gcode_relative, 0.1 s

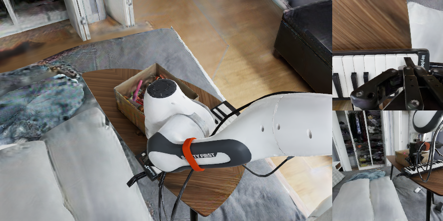R 430 181 62, 0 1 -100, -6 100 1, 0. Camera -15 459 973, 52 -35 -78, -55 -84 1

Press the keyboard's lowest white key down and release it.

G91 G1 X1.9 Y-15.1 Z0.7
